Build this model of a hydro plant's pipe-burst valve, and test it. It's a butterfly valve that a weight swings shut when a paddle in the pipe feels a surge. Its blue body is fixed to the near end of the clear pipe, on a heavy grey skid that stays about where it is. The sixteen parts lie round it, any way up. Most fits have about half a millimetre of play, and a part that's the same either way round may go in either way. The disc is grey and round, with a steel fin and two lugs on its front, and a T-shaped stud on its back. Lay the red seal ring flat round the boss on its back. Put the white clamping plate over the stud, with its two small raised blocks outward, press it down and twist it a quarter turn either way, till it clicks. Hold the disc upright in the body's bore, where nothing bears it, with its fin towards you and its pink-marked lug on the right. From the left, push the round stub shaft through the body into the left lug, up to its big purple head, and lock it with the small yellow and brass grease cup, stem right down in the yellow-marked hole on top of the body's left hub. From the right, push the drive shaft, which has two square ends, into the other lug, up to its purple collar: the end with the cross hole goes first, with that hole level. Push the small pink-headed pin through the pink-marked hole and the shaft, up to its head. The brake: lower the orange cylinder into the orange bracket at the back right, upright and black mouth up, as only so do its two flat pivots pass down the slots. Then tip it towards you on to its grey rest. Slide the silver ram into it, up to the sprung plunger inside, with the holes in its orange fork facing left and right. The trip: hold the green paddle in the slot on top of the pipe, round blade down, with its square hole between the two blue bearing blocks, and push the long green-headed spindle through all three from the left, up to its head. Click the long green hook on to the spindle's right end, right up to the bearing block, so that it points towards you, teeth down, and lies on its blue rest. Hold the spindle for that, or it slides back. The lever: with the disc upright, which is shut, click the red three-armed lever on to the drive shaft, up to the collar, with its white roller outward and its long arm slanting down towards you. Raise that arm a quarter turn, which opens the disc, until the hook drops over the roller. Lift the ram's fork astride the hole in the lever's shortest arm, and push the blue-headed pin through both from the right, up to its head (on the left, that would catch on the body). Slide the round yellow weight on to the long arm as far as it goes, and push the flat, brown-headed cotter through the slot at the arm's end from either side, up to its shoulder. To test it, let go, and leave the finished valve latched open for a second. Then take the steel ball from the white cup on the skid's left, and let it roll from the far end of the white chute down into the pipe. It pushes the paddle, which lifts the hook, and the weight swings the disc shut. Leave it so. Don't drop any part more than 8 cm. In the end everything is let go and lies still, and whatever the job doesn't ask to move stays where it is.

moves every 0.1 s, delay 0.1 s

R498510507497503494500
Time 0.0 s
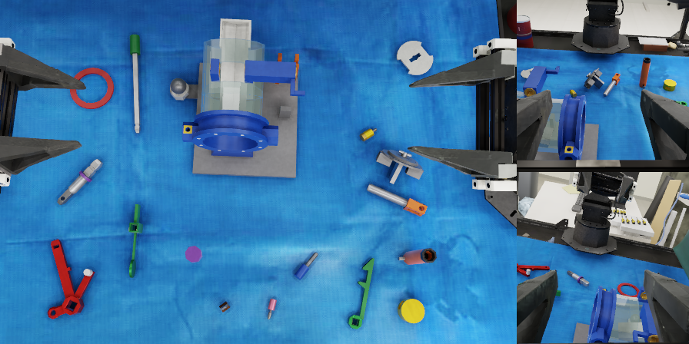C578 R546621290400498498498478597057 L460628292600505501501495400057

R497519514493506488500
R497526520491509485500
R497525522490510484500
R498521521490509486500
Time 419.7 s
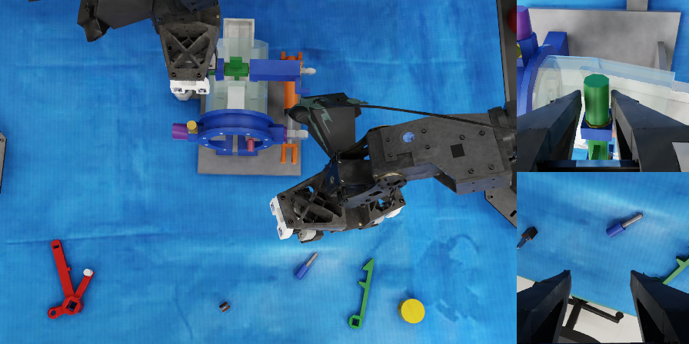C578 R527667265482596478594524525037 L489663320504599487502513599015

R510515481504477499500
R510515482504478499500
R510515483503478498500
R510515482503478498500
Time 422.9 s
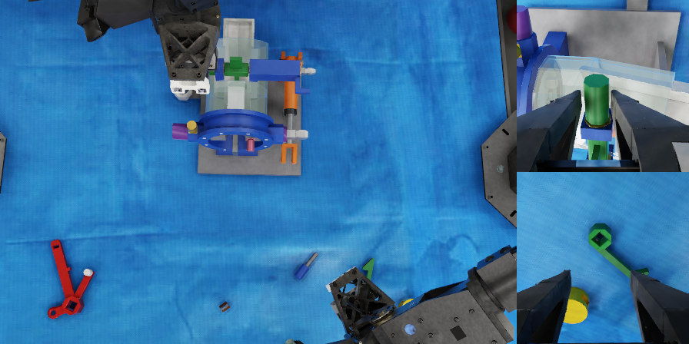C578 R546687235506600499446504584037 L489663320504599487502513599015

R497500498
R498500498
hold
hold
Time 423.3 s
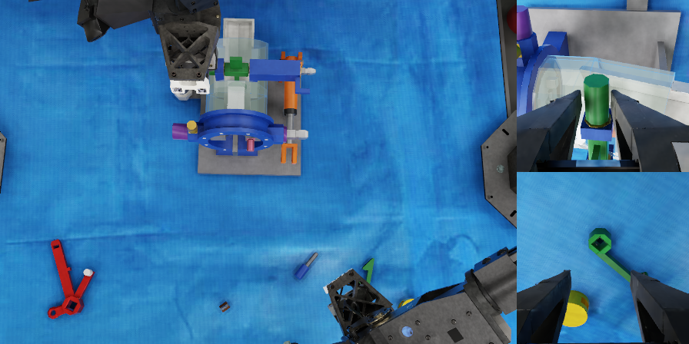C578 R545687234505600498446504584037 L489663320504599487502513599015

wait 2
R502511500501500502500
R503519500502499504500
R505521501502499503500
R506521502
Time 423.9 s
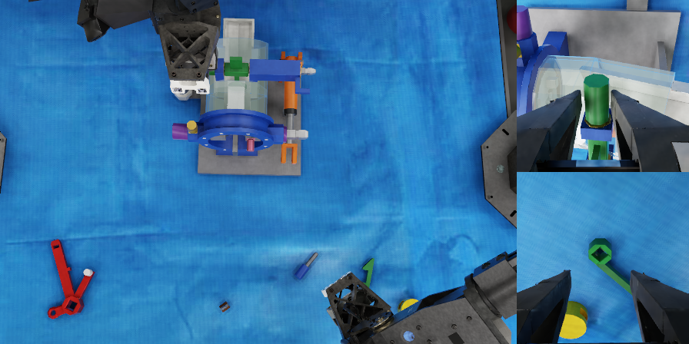C578 R545690233502600499445502583037 L489663320504599487502513599015

R505519504
R504518504
R504515504
R504513504
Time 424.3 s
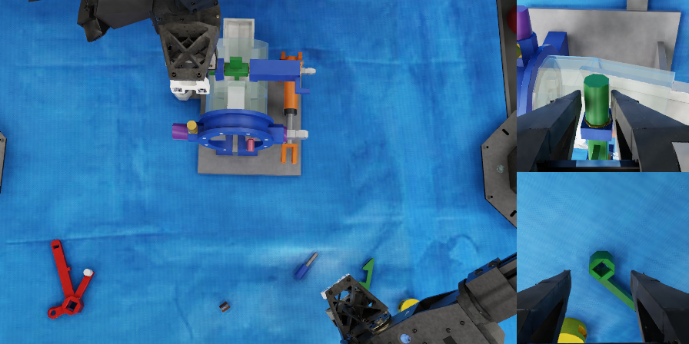C578 R545696233501600499444501583037 L489663320504599487502513599015

R505512503
R505512504
R505511504
R505510504
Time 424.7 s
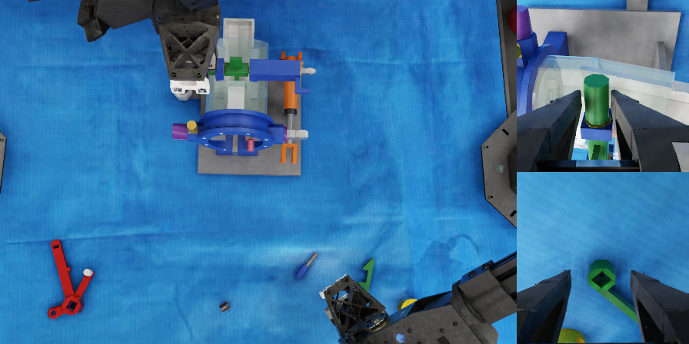C578 R545699233501600499444501583037 L489663320504599487502513599015

R505507504
R505505504
R505504504
R505504504
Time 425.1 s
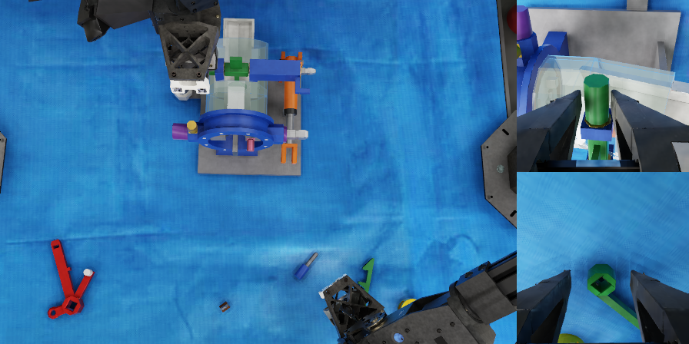C578 R545700233501600499444501583037 L489663320504599487502513599015

R505504504501502499463
R505504504501502499463
R504503503501501499477
R503502502500500500482
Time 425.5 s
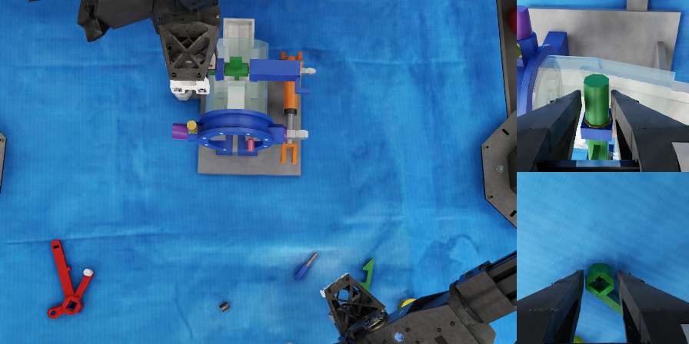C578 R545700233501600500445501584020 L489663320504599487502513599015

R503502502501500500482
R502501502501500500482
R502502502
R502502502
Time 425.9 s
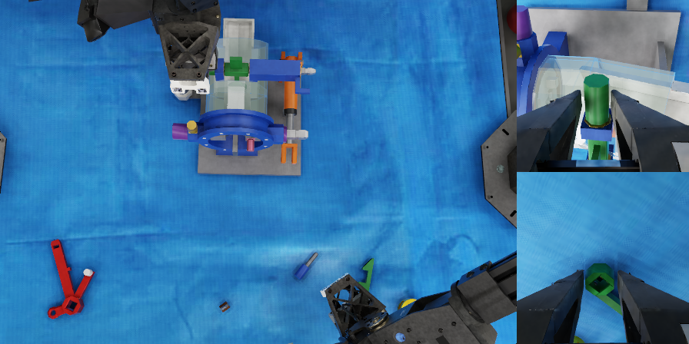C578 R545700233500600500445500584020 L489663320504599487502513599015

R502502502
R502502502
R502502502
R502502502
R502502502
R502502502
R502502502
R502502502
R502502502
R502502502
R502502502
R502486502
R502470502
R500451503498502500490
R496438502495503502490
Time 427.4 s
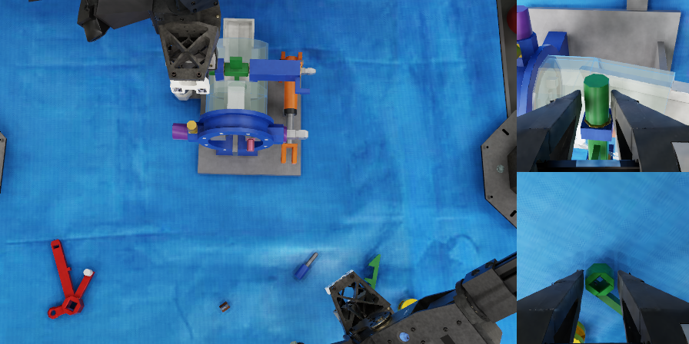C578 R548697235503600502445500584020 L489663320504599487502513599015

R492448507489508504490
R491463514485514504490
R492478521483517503490
R494485523483517503490
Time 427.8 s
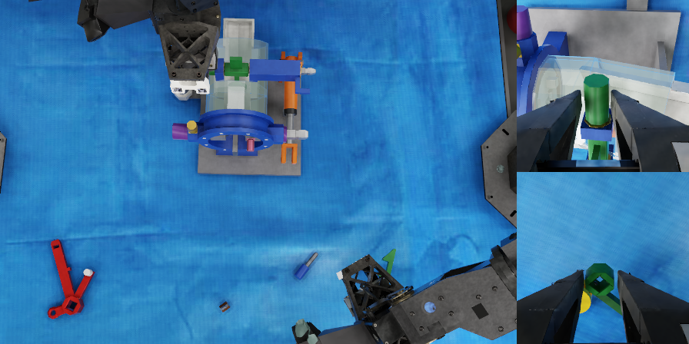C578 R547683238501600490454509588020 L489663320504599487502513599015

R495488522483517503490
R495489521483517503490
R495489521483518504490
R495490522483518504490
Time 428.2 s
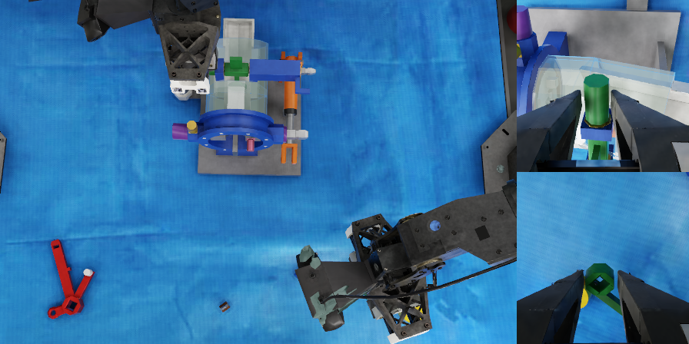C578 R547680246496596471472527592020 L489663320504599487502513599015

R495490522483518503490
R495490522483518503490
R495490522484518503490
R496491523484518503490
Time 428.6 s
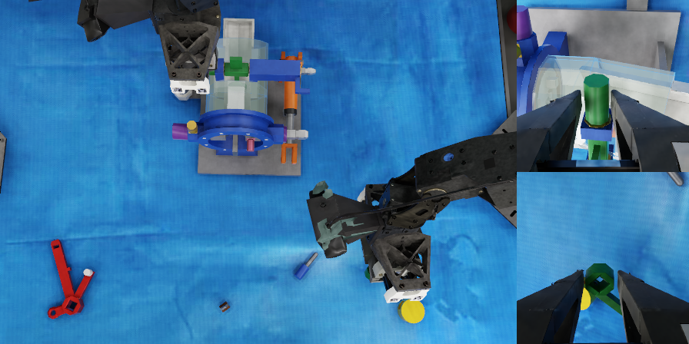C578 R547678253487588455490544589020 L489663320504599487502513599015

R496491523484518503490
R496491524483518503490
R496491523483517503490
R496491523483517502490
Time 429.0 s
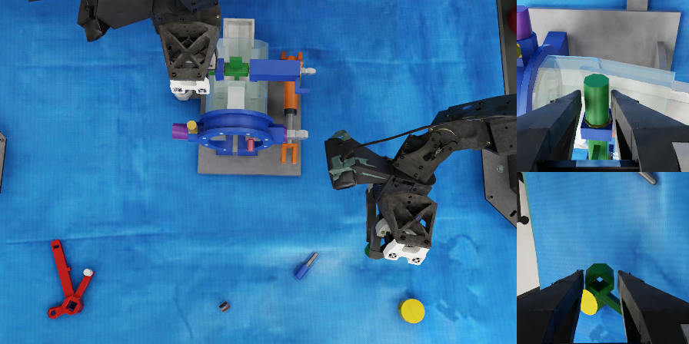C578 R547677261474578443506560580020 L489663320504599487502513599015

R496491523483517502490
R496491523484517503490
R497491524484518503490
R497491524483517503490
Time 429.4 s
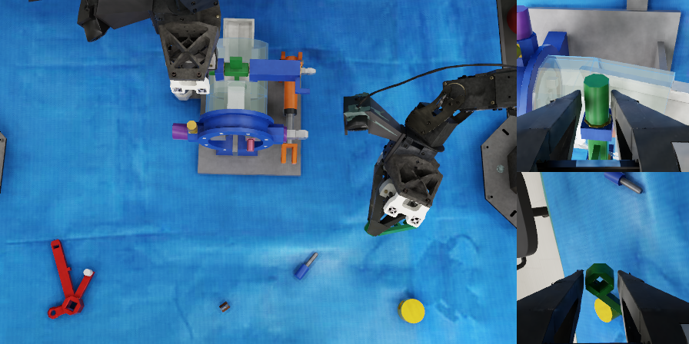C578 R547675269461566436520574564020 L489663320504599487502513599015

R497491524483517503490
R497492524483517503490
R497494524483517502490
R497494524483517502490
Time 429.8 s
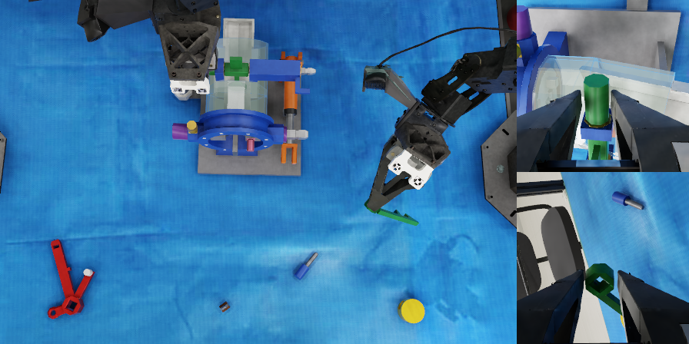C578 R547672277446552434530585543020 L489663320504599487502513599015

R498493525483517503490
R498493525484517503490
R498494525484517503490
R498494525484517503490
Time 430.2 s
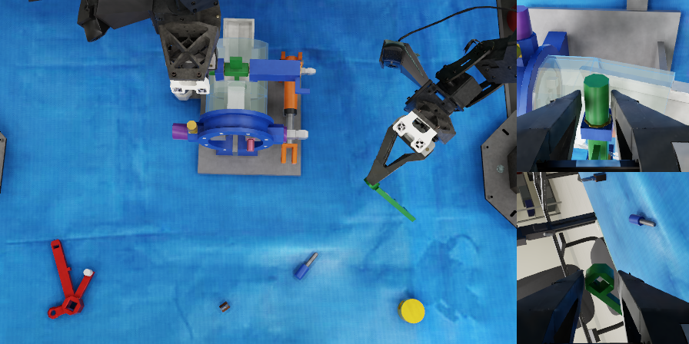C578 R546671285432539438535592519020 L489663320504599487502513599015

R499494525483517503490
R499493526484517503490
R499493527484517503490
R499493526484517503490
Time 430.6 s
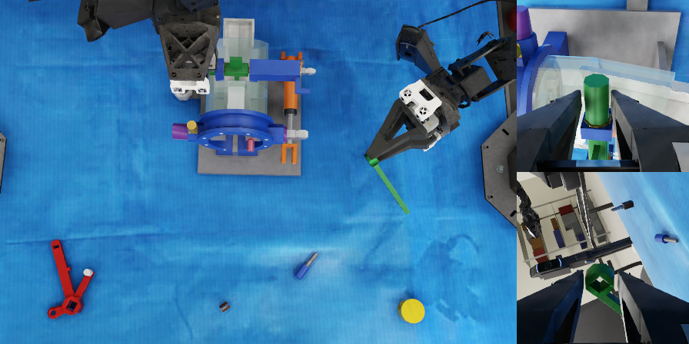C578 R546669293420526447535594494020 L489663320504599487502513599015

R499494526483517503490
R500494526483517503490
R500494526484517503490
R500493527484518503490
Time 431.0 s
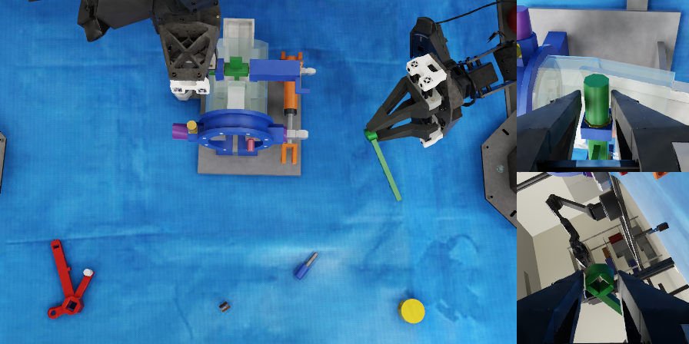C578 R546667300411517458530591472020 L489663320504599487502513599015

R501494527484518503490
R501494526484517503490
R501494527483518503490
R501494527484518503490
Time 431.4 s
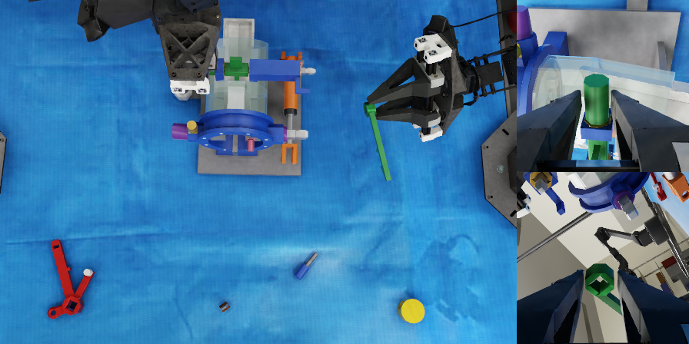C578 R546665309403508477519583448020 L489663320504599487502513599015

R498495527484518503490
R495495527484518503490
R484496519489512503490
R478498509495506502490
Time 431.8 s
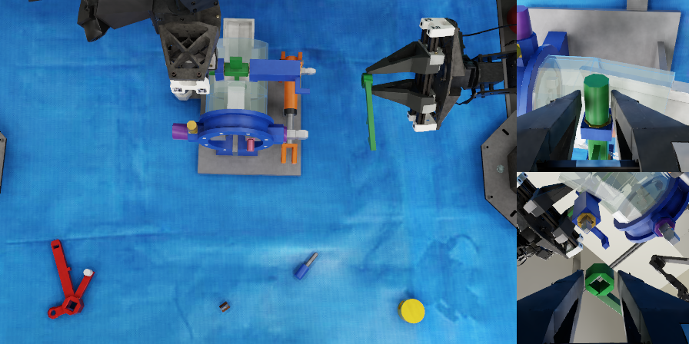C578 R544664318400504496505571430020 L489663320504599487502513599015

R476498505498503502490
R478497506
R481497506
R487498505
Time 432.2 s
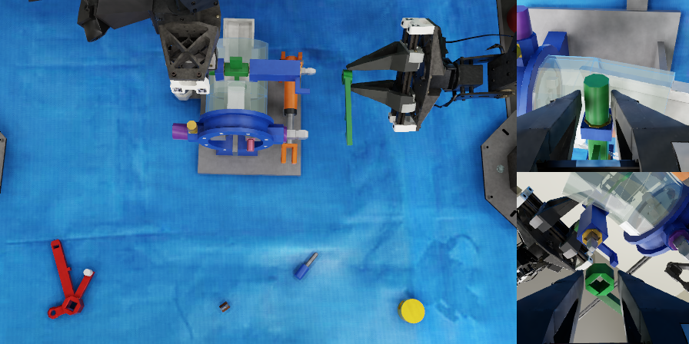C578 R537664319400503500502568427020 L489663320504599487502513599015

R489497505
R490497504
R489497503
R489498503
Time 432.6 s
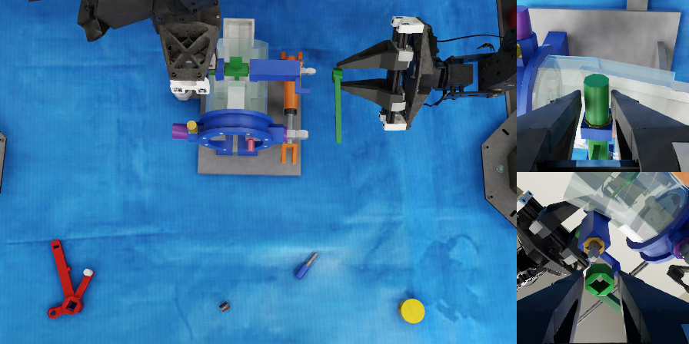C578 R534664319400503500502568427020 L489663320504599487502513599015

R490497504
R491497504
R491497503
R493497503
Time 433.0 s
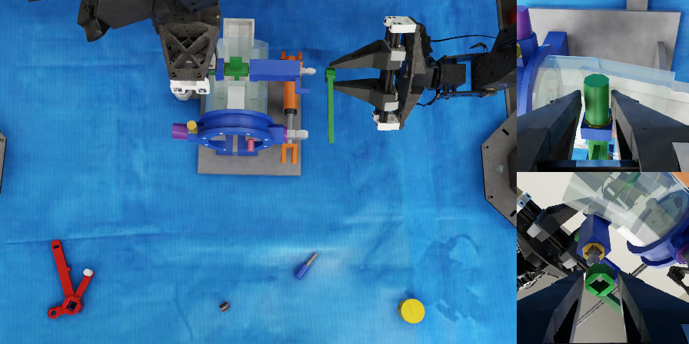C578 R532664319400503500502568427020 L489663320504599487502513599015

R495497502
R496497503
R496496503
R496496503
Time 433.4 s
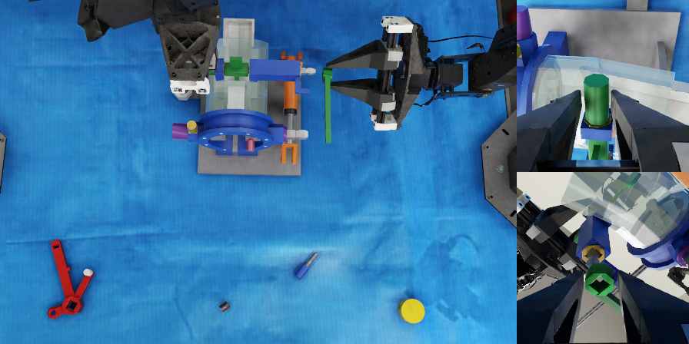C578 R531664319400503500502568427020 L489663320504599487502513599015

R497496503
R498497502
R498498502
R499498502
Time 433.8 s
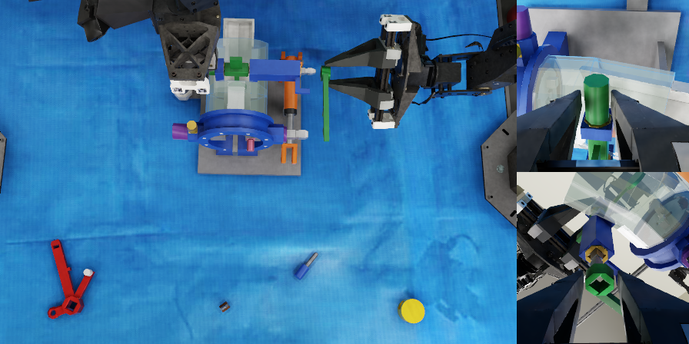C578 R530664320400502500501568427020 L489663320504599487502513599015

hold
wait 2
R498500501500501501490 L500500500499500500490
R495500501501502502490 L500501499497500500490
R494500500
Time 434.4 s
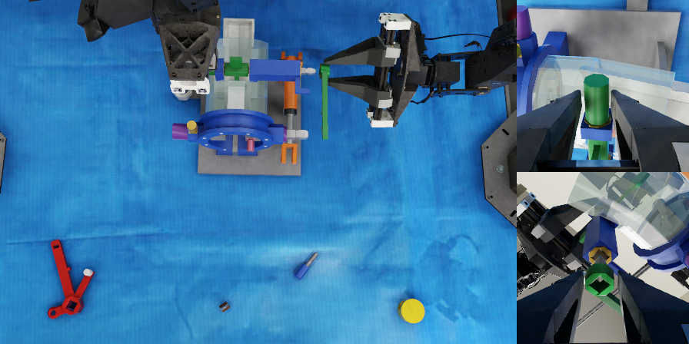C578 R530663321400501502500569427020 L489663320504599487502513599015

R494500498
R495500499
R495501500
R495501500
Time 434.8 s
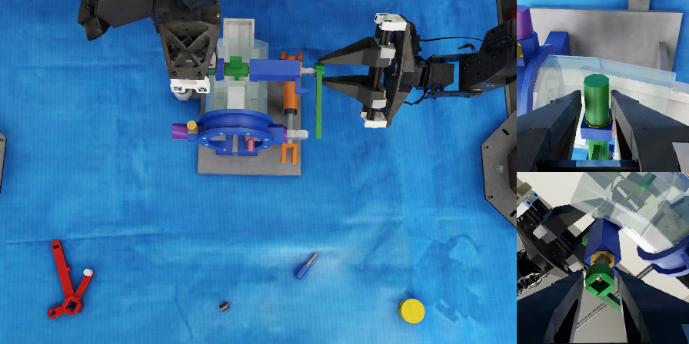C578 R528663321400500502498569428020 L489663320504599486502514599015

R495501499
R497501500
hold
hold
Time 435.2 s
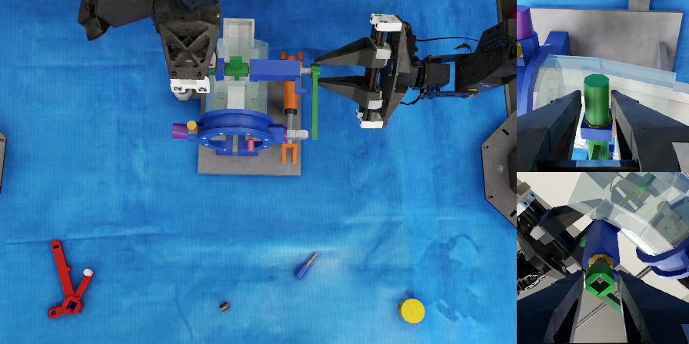C578 R527663320400500502498569428020 L489663320504599486502514599015

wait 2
R498501500
R495501500 L501501499
R494501500
R494501501
